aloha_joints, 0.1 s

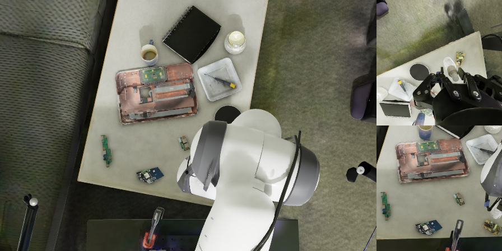R joints -17 62 1 -134 -1 197 -72, 359 -99 99, 0 0 -100, -82 57 0, 50. Camera 265 20 1470, 15 0 -99, 0 -100 0
[-0.296, 1.086, 0.017, -2.332, -0.023, 3.436, -1.252, 0.56]

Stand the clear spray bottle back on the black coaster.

[-0.296, 1.077, 0.016, -2.341, -0.024, 3.434, -1.252, 0.52]
